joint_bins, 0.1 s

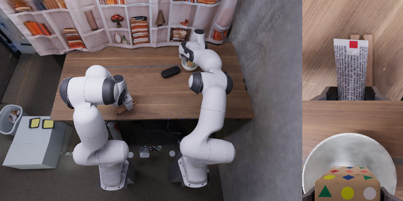R joints -10 58 6 -66 -7 122 42, 755 -325 90, -3 0 -100, 1 -100 0, 56. L joints 2 18 -7 -150 8 166 88, 416 197 58, -3 0 -100, -83 -56 3, 30. Camera -190 27 1239, 46 -2 -89, -3 -100 1

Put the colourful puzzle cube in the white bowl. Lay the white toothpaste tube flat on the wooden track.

128 129 128 128 128 129 128 167 127 131 129 128 129 130 127 84
